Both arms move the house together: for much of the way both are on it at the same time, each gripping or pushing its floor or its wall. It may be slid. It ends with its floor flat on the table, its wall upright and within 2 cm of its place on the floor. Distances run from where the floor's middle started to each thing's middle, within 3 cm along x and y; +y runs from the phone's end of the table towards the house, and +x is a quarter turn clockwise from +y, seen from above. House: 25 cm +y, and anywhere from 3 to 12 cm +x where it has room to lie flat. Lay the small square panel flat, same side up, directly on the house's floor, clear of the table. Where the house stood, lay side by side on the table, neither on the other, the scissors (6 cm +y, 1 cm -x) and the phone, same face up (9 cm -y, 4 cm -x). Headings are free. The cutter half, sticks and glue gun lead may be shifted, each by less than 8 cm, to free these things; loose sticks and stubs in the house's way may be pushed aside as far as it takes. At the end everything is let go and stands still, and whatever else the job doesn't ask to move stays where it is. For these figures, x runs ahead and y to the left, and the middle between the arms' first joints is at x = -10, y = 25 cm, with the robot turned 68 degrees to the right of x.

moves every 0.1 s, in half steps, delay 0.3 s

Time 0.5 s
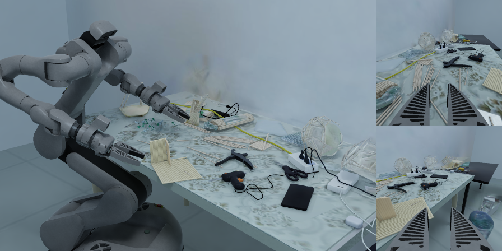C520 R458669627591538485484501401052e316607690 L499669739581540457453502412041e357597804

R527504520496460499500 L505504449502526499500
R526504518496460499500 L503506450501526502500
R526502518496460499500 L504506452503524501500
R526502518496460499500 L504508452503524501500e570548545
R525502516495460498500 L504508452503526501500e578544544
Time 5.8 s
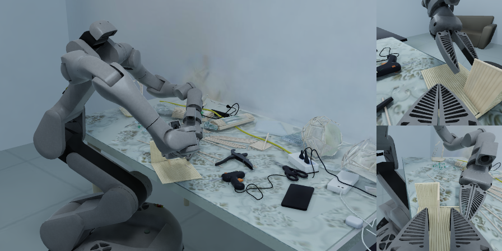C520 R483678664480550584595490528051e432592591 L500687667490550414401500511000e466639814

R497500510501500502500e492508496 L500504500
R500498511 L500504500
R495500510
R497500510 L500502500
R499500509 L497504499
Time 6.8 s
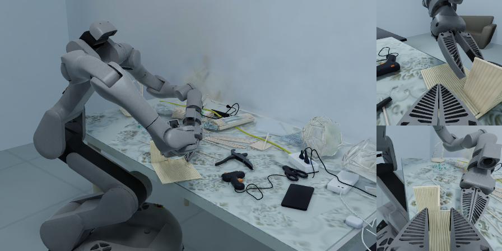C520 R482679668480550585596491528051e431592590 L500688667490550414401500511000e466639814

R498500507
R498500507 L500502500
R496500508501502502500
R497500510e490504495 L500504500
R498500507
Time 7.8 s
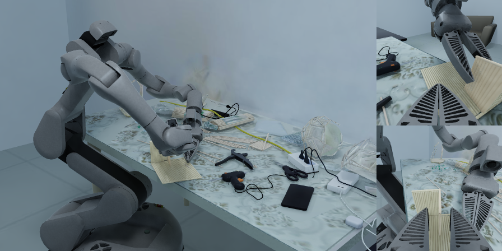C520 R480679672481549585596492527051e430591590 L501689667490550414401500511000e466640814

R500500500500502500481 L500510500
R501498497500500500492 L500508500
L500508500
L500510500
L498510501
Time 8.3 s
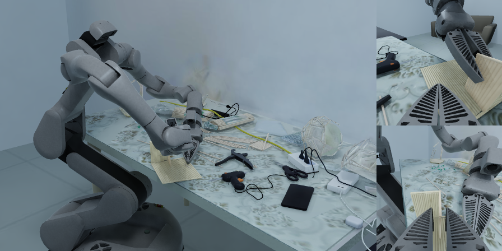C520 R480679674481549585596492526029e430590590 L501691667490550414401500511000e466640814

L500508500
L500510500
L500508500
R500500500 L500500500
hold
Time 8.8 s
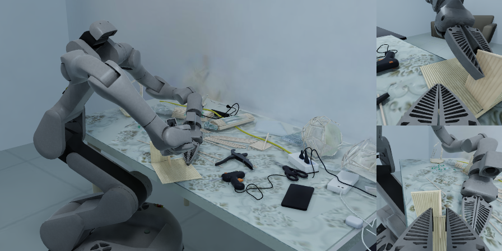C520 R480679673481549585596492526030e430590590 L500692667490550414401500511000e466640813

hold
hold
R500500500500500500470
R500500500500500500470
R500500500500500500490
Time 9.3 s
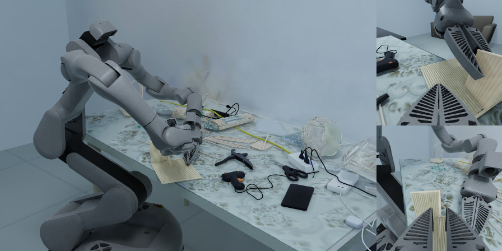C520 R480679673481549585596492526030e430590590 L500692666490550414401501512000e466641813

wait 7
R500496500 L502502499
R498490501 L502504499
R500486500 L500504500
R501488497 L501506502
R498494501 L499504504
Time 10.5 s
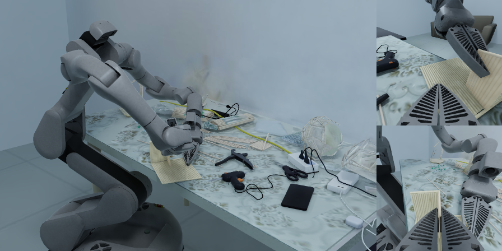C520 R480679673481549585596492526005e430590590 L500692666490550414401500511000e466641813

R496498506 L497504510
R495500508 L495504515
R493502509 L489506517
R490502512 L485506518
R488502515e487502494 L484506521
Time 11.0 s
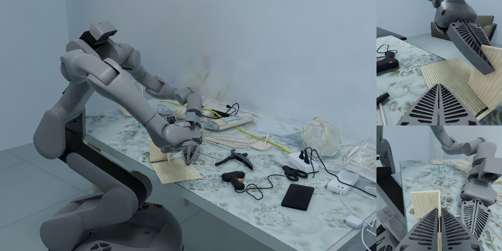C520 R479676675481549585596491526005e429589589 L500692667491550414401501511000e465640814

R487500517e485502493 L484506525
R490498521 L482506526501502502500
R487500524 L479506529
R486500526 L477506532
R484502525 L474506533
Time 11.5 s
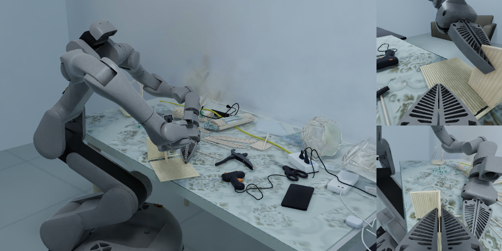C520 R476677679481549585596492526005e427588589 L498692672491550414401501511000e461638818

R484500525e485502495 L474506533501504502500
R484500525e485504493 L471506532
R484500527 L476506532
R482502528 L474506533
R484500527 L472506534
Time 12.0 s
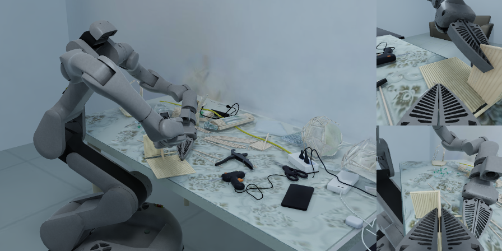C520 R472677686481549585596492527005e426587588 L494692680489550414401501513000e456633823

R484502525 L471506532501504502500
R482502526 L471506532
R482502526 L476506532
R482502526e492504496 L474506533
R482502526e492506496 L471506532
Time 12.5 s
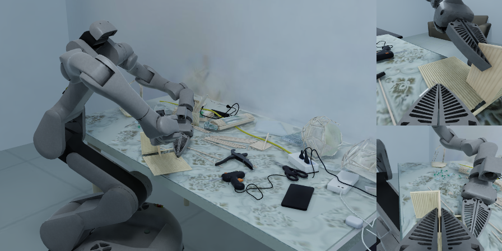C520 R468676693481549585596491526005e424587588 L489692688488550414401501514000e450628828

R485500529 L471508532501502502500
R483502530 L473506531
R483502530 L476506532501502502500
R483502530 L476506532
R482500528 L476506532501502502500
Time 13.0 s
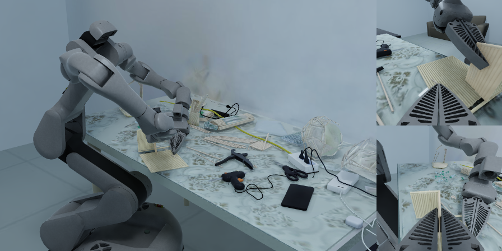C520 R464676700481549585596492526005e424587587 L485692695488550414401501515000e443624832

R484500527 L476506532
R484500527 L478506534500502500500
R485500529 L478506534
R485500529e502506499 L478506534
R484500527e500508500 L478506534
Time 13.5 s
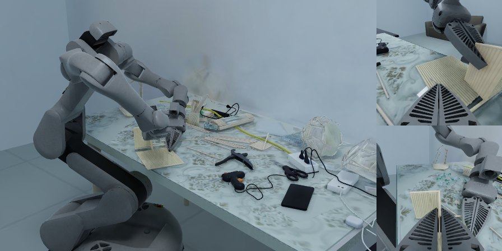C520 R459677708481549585596492526005e425586588 L480692703486550414401500516000e435622834

R481502528 L478506534501502502500
R481502530 L478506534
R481502528 L481506535
R481504528 L481506535
R481502528 L481506535502502499500e486472507
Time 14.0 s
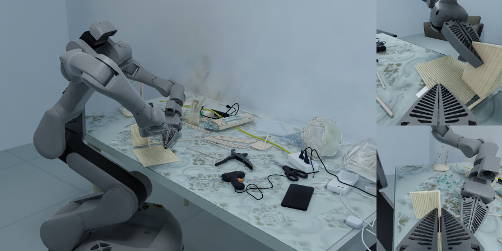C520 R456676715482549585596492526005e426587588 L475692711485549414402500518000e427619836

R479502529 L481506535e491468510
R481502528 L478508534
R482504526 L479508531
R483504523 L483506530501502502500
R488502515e503510501 L489506521e507476506
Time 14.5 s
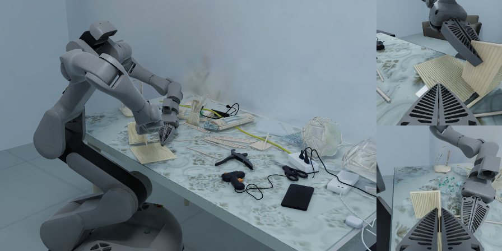C520 R451676722482549585596492526005e429587590 L471692719484550415402501519000e422614838

R490502512e500510500 L492506518e511470507
R490502512 L490508519
R491502512 L489508517
R493502509 L493506515
R495502508 L493506515e508480504
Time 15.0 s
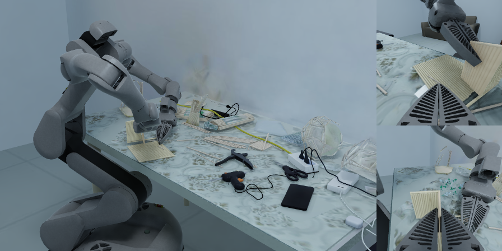C520 R449676727481549585596492526005e431588590 L468692724483549415402501520000e420610839

R495502510 L495506515e512476504
R495502508 L493508511
R494500507 L493508511
R496500508 L494506513
R498500505 L495506510e509486501
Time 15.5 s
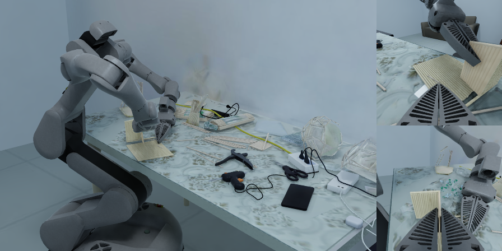C520 R447677729481549585596491526005e432588591 L466692726483549415402501520000e420606839

R497500503 L496506508e511486502
L498508505
L499506504
L499506504
L499506504
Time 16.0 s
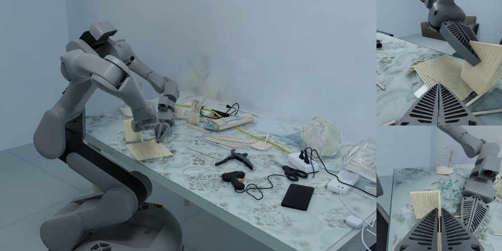C520 R446676730481549585596491526005e433588591 L465692728483549415402501520000e421604840

L499506504
L499506504
L499506504
R501502496 L499506504
R501502491500498500496 L499506504
R502502489500496500496 L499506504
R501502491 L499506504
R501502491500496500496 L499506504
R500500489 L499506504
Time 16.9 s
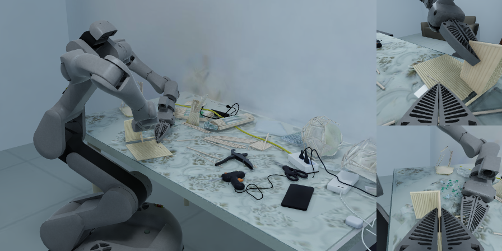C520 R447677730481549585596492527005e433588591 L465692728483549415402501520000e421604840

R500500487500494500496 L499506504
R501500491 L499506504
R503502490 L499506504
R501500491500496500496 L499506504
R502500489500494500496 L499506504
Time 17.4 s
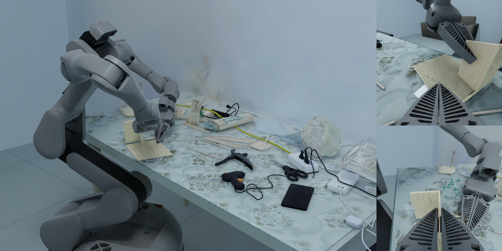C520 R447677727478549584595492530005e433588591 L465692728483549415402501520000e421604840

R501500491 L499506504
R502500493 L499506504
R501500491502496499496 L499506504
R500502489 L499506504
R500506494 L499506504
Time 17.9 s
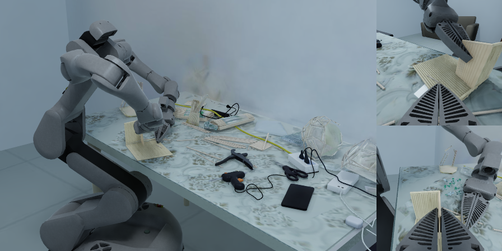C520 R447677725476550583594492532005e433588592 L465692728483549415402501520000e421604840

R499510496 L499506504
R497510497 L499506504
R497508499 L499506504
R497510499 L499506504
R499510498 L499506504
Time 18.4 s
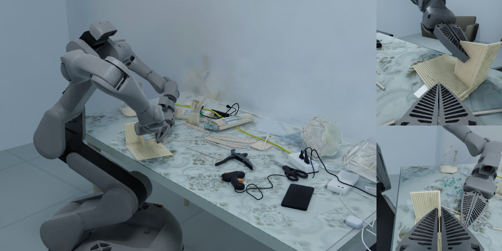C520 R448678724475549583594492533005e433589591 L465692728483549415402501520000e421604840

R500500500 L499506504
L499506504
L499506504
L499506504
R502502499500500500540 L499506504
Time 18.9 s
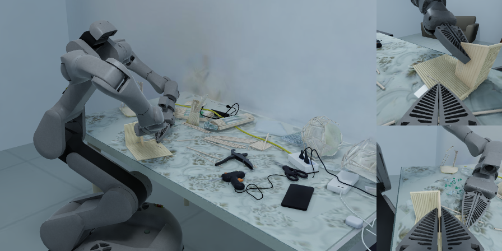C520 R447679725474548584594492533005e433590592 L465692728483549415402501520000e421604840

R502502499500500500540 L499506504
R502500499500500500530 L499506504
R500500500500500500507 L499506504
L499506504
L499506504
L499506504
